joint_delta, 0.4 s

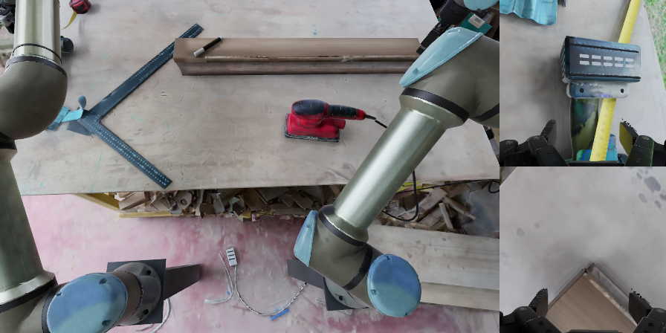R joints 53 -37 44 -98 -90 -77, 746 -695 109, 0 0 -100, -66 75 0, 87. L joints 102 -23 21 -84 -75 24, 804 679 90, -11 24 -96, 23 95 21, 71. Camera 70 -2 758, 35 -4 -94, -6 -100 2

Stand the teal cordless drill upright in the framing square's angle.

L504500543457500504501
